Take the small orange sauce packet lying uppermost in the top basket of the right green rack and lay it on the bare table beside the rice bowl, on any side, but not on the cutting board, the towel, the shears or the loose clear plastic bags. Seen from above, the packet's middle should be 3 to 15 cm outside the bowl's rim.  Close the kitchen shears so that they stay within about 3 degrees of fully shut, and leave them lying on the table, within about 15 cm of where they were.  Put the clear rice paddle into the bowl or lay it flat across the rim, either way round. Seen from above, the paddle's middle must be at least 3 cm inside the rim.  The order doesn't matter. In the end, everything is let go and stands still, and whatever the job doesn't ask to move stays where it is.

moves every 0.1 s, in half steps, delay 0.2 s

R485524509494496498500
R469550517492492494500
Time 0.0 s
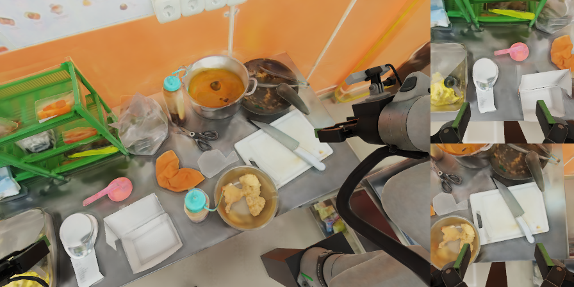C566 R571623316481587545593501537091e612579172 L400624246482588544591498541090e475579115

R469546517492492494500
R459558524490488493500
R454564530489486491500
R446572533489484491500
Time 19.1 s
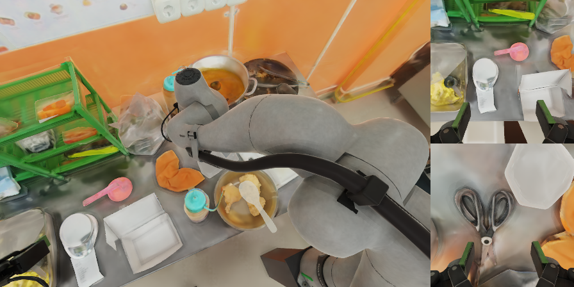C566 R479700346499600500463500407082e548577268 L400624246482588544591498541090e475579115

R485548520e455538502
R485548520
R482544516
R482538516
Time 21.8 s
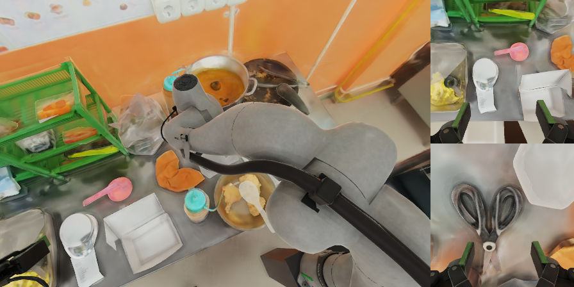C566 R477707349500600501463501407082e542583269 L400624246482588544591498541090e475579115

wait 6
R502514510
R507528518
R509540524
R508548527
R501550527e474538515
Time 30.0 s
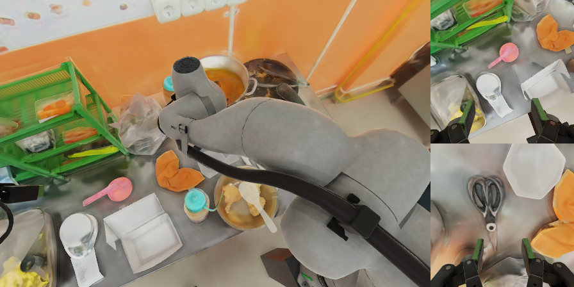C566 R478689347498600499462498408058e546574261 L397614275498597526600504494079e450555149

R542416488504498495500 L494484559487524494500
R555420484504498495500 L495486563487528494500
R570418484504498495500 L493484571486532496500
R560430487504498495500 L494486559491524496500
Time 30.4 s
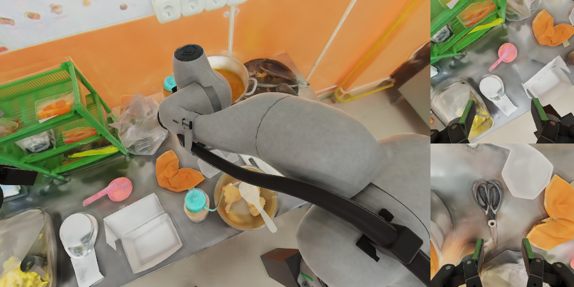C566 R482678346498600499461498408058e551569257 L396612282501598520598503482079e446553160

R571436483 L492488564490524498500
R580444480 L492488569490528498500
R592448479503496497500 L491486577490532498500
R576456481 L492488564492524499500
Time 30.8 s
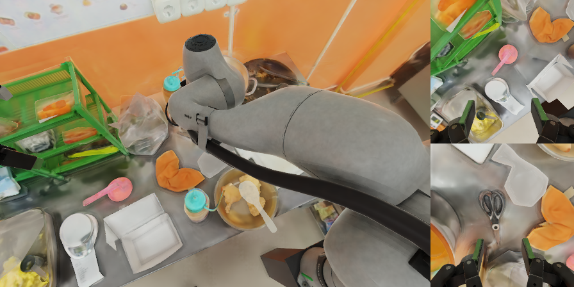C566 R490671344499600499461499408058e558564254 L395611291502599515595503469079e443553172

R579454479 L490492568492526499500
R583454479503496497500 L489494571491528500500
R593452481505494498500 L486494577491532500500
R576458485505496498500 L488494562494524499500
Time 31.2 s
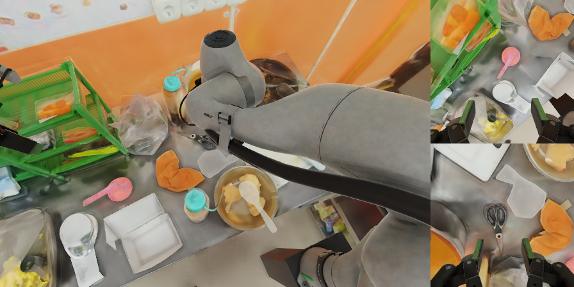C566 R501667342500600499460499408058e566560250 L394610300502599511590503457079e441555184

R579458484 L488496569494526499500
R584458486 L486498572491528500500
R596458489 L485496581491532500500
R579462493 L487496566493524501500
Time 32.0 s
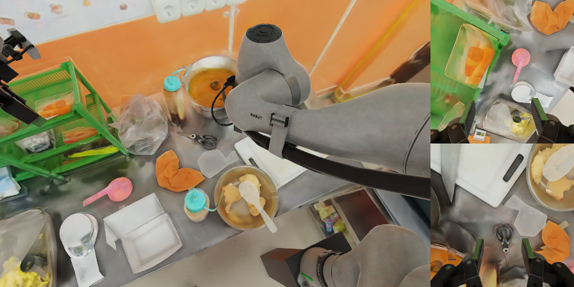C566 R523660339500600500460500408058e583555243 L391611318500600504576503435079e437564208

R584464502 L485522555494524498500
R588466503 L489536552496524498500
R599466508 L490546552496526498500
R582470507 L494538539497520497500
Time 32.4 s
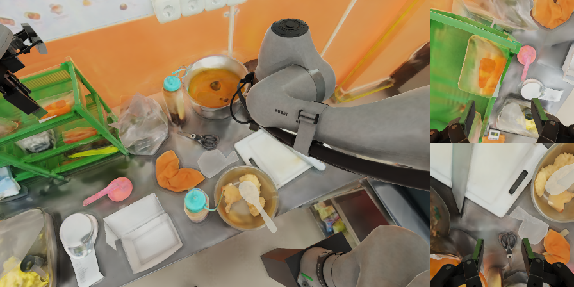C566 R535658339500600500460500408058e590554240 L388614326499600501568502427079e435571218

R586470509 L496550529497518497500
R587470509 L497564516499518497500
R598468514 L499578513500518496500
R580472511 L499564506502514496500
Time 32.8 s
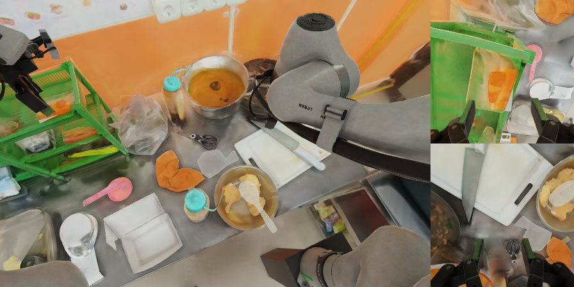C566 R546656341500600500460499408058e596554238 L387621331498600499561500421079e433576223

R583472514 L501542498500508496500
R587472516 L502520494502506496500
R599472519 L503504493
R582476516 L505502493
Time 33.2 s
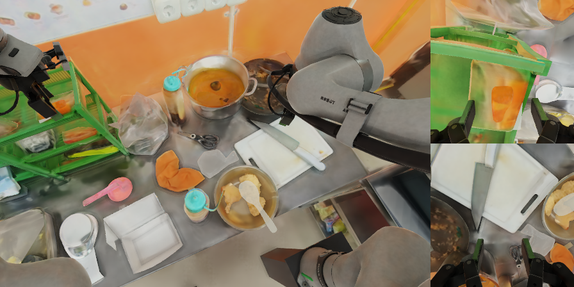C566 R557654343499600500461499408058e600554236 L387629333499600499557500418079e433576224

R584474517 L506502492
R588472518 L506502492
R599470523 L504500491
R583470520 L504498491
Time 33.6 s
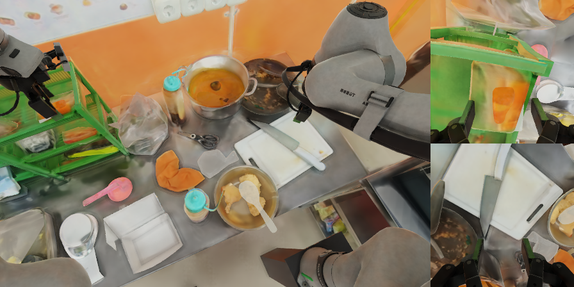C566 R568653345499600500461499408058e602554235 L387630333499600499556500417079e433576223

R586466522 L503496493
R589464525 L503498497
R601464528
R585466526
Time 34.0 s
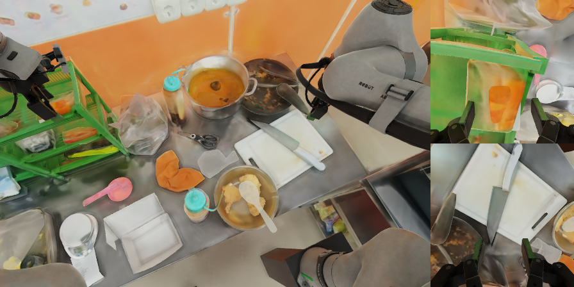C566 R579652347498600500461499408058e604554234 L387629331500600500556500417079e433575222

R589468525 L500502504
R593468527501496494500 L500502504
R598468529501496494500
R588470527501498494500
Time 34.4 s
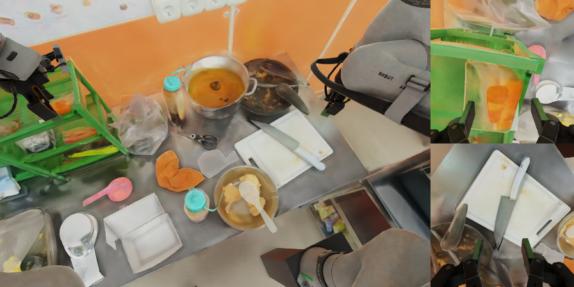C566 R590650349497600500461499408058e606555234 L387629331500600500556500417079e433574222

R581472529501498494500
R571476526500498491500
R564478528500498491500
R559480525500498491500
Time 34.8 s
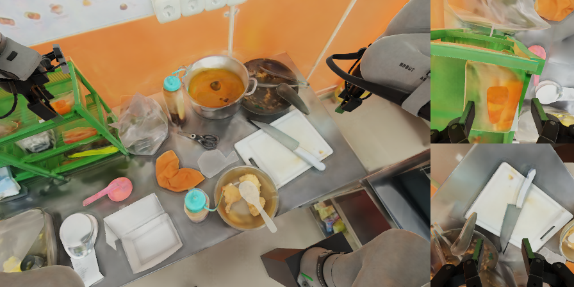C566 R601648352497600501461500408058e607555234 L387629331500600500556500417079e433574222

R552480525499498493500
R547480522499498493500e470496524
R541480520498498495500
R537482520
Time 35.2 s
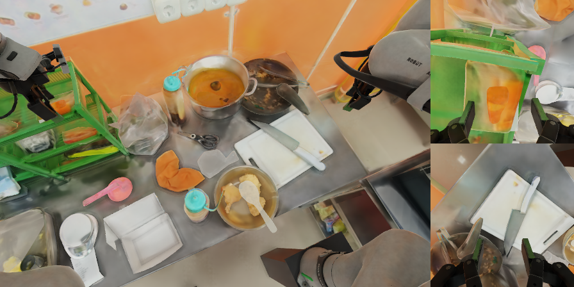C566 R606648353498600502462501408058e606555235 L387629331500600500556500417079e433574222

R533482519
R531482520
R525482517
R521482518
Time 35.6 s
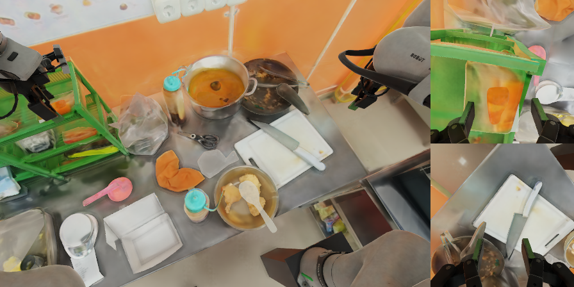C566 R610647354498600501462501408058e605554236 L387630332500600500556500417079e433574222

R517482516
R515482515
R516482513
R516482513
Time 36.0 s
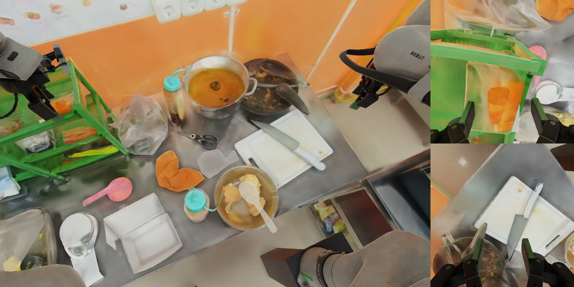C566 R610647354499600501462501408058e604554237 L387629332500600500556500417079e433575222

R514484513
R510490511
R506496507
hold
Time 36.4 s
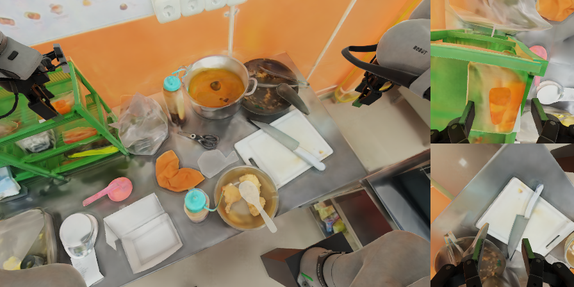C566 R612645356500600501462501407058e603554238 L387630332500600500556500417079e433575222

hold
hold
hold
R499500497
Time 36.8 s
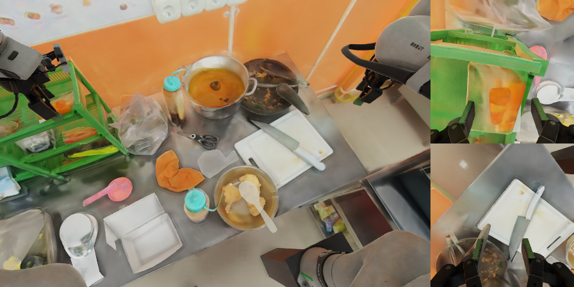C566 R612645356500600500462500407058e602554239 L387630332500600500556500417079e433575222

R497500497
R497500497
R497500497
R497500497
R497500497
R497500497
R497500497
R497500497
R497500497
R497500497
R497500497
R497500497
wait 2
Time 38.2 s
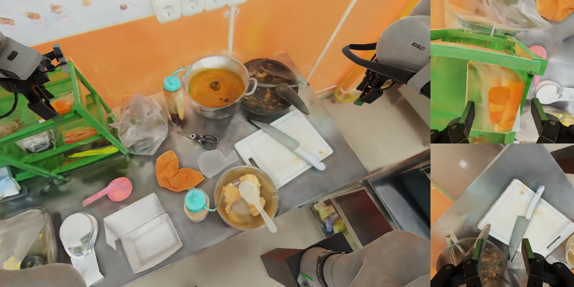C566 R612645356500600501462500407058e602554239 L387629332500600500556500417079e433575222

hold
hold
hold
hold
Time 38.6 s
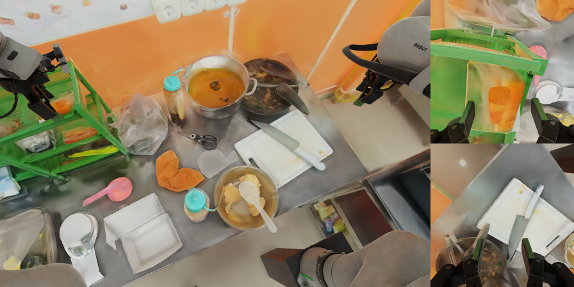C566 R612645355499600501462500407058e603554238 L387629332500600500556500417079e433575222

L500500500500500500460
L500500500500500500460
L498500499500500500460
L500500500500500500460
L501500498498500499460
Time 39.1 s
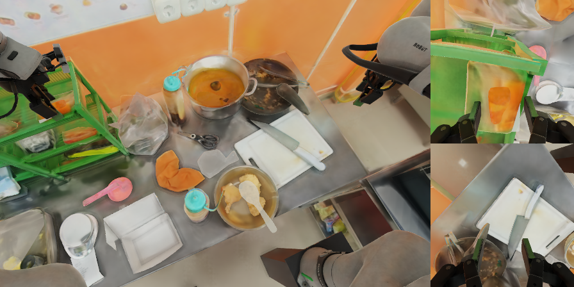C566 R612645355499600501462500407058e602554238 L387629332500600500556500417045e433575222

L501502498498500499460
L500502500500500500460
L499502502500500500460
hold
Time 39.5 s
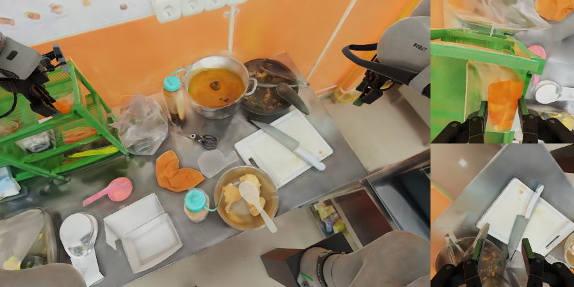C566 R612645355499600501462500407058e602554238 L387629332500600500556499417044e433575222

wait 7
L499472502
L499442502
L505400498
L508368497
L531392489
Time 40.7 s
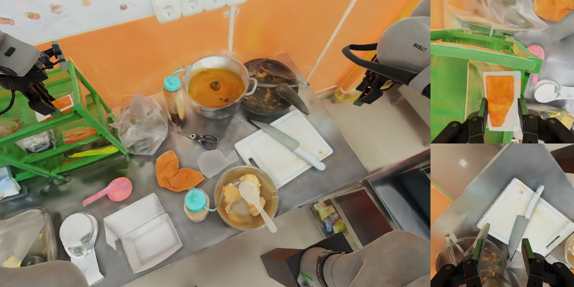C566 R612645356500600501463501407058e602554238 L388624331500600499556499417044e433576224

L552426485
L572464479
L565484476
L573492462
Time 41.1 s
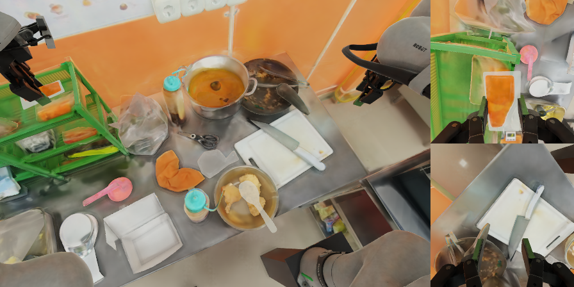C566 R612645356500600501462501407058e602554238 L396610331500600500556500417044e434577224

L577494453
L585496445
L571498446
L573502442
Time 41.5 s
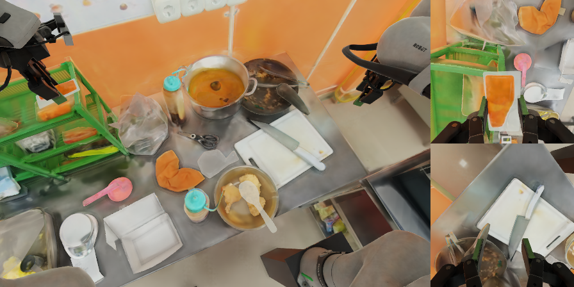C566 R612645356500600501462501407058e602554238 L405609330502600500556499417044e438572221

L577508444499502506490
L586512443499502506490
L570510450499504506490
L571514452501504507490
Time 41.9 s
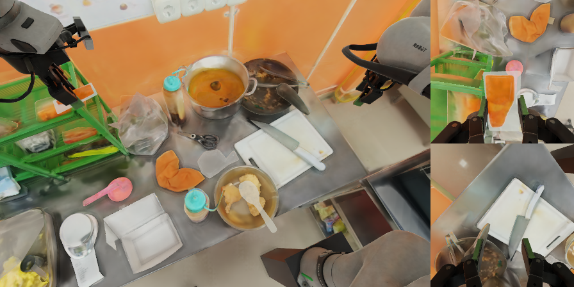C566 R612645356500600501462501407058e602554238 L417610326503600499557498418044e442566213

L572516455501502507490
L581520454501502507490
L565516456500502509490
L566520459502504510490
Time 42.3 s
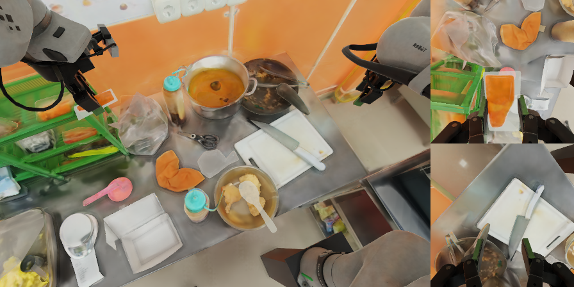C566 R612645356500600501462501407058e602554238 L429612323504600499556497417044e445563208

L569522460502504510490
L578526462503504508490
L563522464503502508490
L563522464504502511490
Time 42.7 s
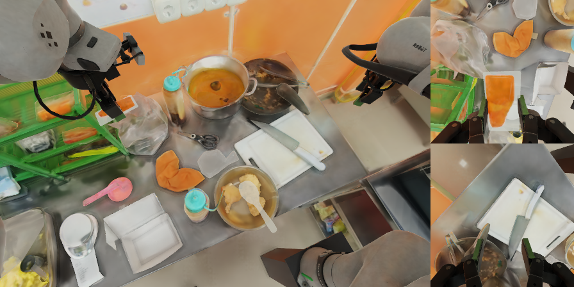C566 R612645356500600501462501407058e602554238 L441615321504600498556496417044e448561204

L564524467504502511490
L573528466504504511490
L559524469505504509490
L562524468505504509490
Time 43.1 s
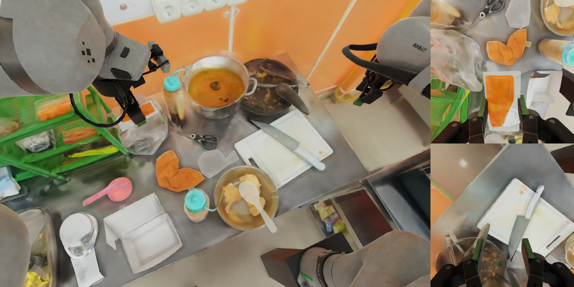C566 R612645356500600501462501407058e602554238 L452619320504600498556496417044e450560202

L564526469505504509490
L573528468505504509490
L557522470504504511490
L559522469504504511490
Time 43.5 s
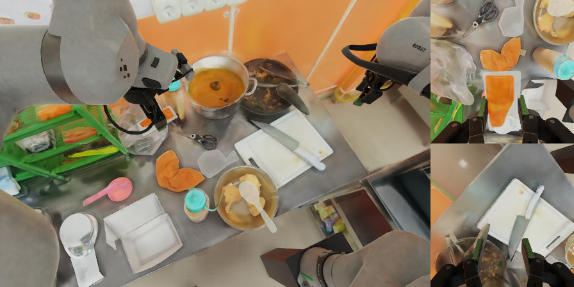C566 R612645356500600501462500407058e602554238 L464623319504600498556496417044e452559201

L563524471505502509490
L571528472505502509490
L557522474507504509490
L559524475507504509490
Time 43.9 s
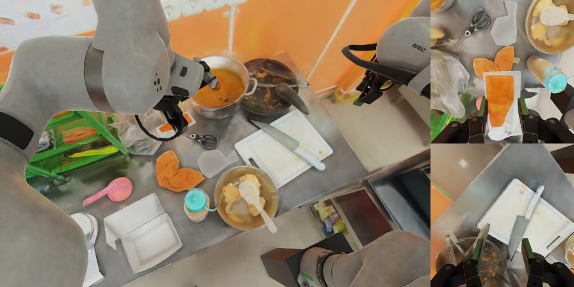C566 R612645356500600501462501407058e602554238 L475627317504600497556495417044e454559201

L562526479507504509490
L570530478505504509490
L556526481505504509490
L559530484505504509490
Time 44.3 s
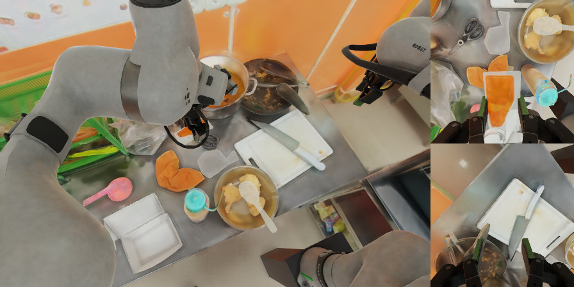C566 R612645356500600501462501407058e602554238 L488632315504600497556495417044e456559201

L563534486507504509490
L572538485507504509490
L558532486507504509490
L561532485507504509490
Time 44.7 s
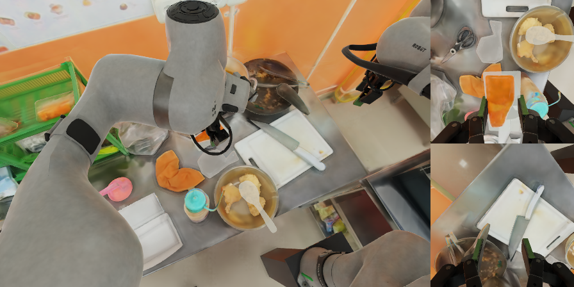C566 R612645356500600501462501407058e602554238 L497635314504600497556495417044e459560201

L561532485507504509490
L570536484507506509490
L557530485505506509490
L558532486506506507490
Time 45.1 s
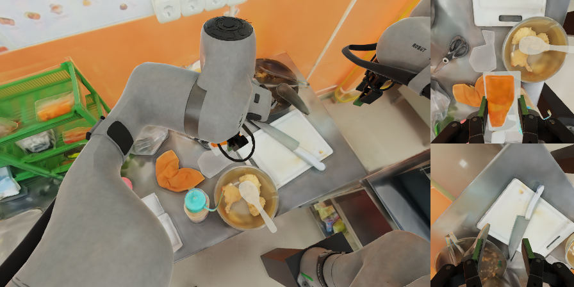C566 R612645356500600501462501407058e602554238 L508640312503600497556496417044e461561203

L562534488508504508490
L571536487508504508490
L558528488508504508490
L561530485508506508490
